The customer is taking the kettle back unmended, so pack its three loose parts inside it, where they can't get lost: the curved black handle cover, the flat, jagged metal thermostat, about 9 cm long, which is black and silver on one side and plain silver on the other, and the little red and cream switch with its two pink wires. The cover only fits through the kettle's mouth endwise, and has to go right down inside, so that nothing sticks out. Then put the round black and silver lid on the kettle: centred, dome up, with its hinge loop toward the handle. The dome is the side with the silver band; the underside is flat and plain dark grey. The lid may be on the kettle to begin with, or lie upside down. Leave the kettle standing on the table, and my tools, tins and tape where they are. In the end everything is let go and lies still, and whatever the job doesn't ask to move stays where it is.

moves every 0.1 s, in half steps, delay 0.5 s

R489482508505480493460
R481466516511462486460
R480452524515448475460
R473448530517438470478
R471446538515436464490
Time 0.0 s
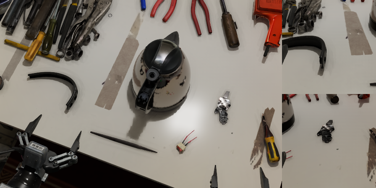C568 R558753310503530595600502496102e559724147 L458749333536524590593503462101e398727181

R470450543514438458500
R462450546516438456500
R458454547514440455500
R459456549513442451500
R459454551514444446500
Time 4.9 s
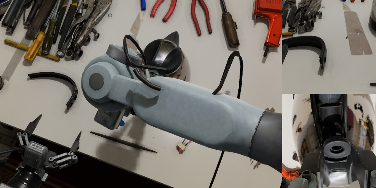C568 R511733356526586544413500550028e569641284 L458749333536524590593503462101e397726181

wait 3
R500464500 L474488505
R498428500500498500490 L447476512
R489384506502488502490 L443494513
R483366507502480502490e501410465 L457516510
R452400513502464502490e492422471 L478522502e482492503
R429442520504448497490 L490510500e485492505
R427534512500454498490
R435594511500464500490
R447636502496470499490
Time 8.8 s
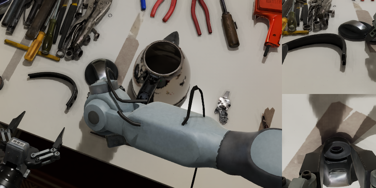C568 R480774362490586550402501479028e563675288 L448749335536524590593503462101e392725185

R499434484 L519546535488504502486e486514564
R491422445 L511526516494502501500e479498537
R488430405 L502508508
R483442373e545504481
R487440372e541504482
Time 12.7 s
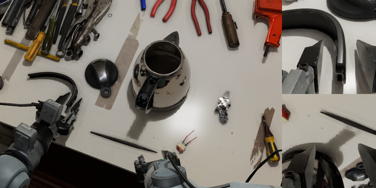C568 R509752315490586551402501480046e603664263 L461772356539547579590500456034e384733220

L500500500500500500492
hold
hold
hold
hold
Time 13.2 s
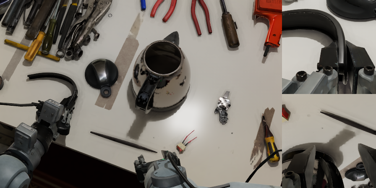C568 R509752315490586551402501480046e603664263 L461772356539547579590500456009e384733220

L502464500499498496492
L504428499501496494492
L516384507508488476492
L528366509508480460492e543526479
L541364510507474450492e566538485
L549360513508474447492
L562362514503476444492
L566366516499478443492
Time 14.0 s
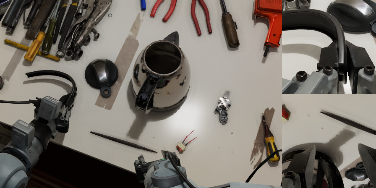C568 R509752315490586551402501480046e603664263 L462760356539543581591493459009e389735219

L577370518495482444492e608534554
L583374518493484442492e604524572
L591380519489488441492
L601386519481492436492
L604398522475500434492e561488625
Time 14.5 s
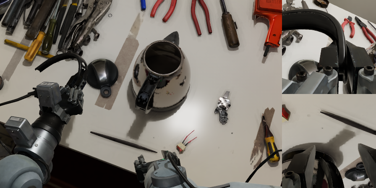C568 R509752315490586551402501480046e603664263 L475728360535525590585451481009e412745219

L606412522471508434492e523478638
L594444522467516443492
L585468520465524448492
L553492520472520461492e495482556
L528504517481516475492e475488539
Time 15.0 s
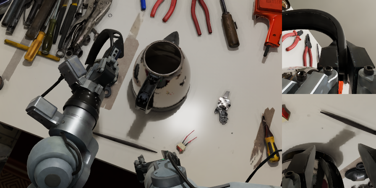C568 R509752315490586551402501480046e603664263 L499701364539521590544410501009e439749237

L508508511490508490492
L496502509
L496498503
L496498503
hold
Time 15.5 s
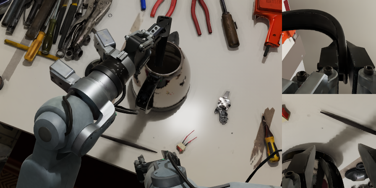C568 R509752315490586551402501480046e603664263 L518694367563522574507403523009e443744256

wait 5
L503524507498498502492
L507548517497498507492
L509568506494500509492e448500504
L505570495494500509492e431500501
L502572489494498511492
L508572486490498512492
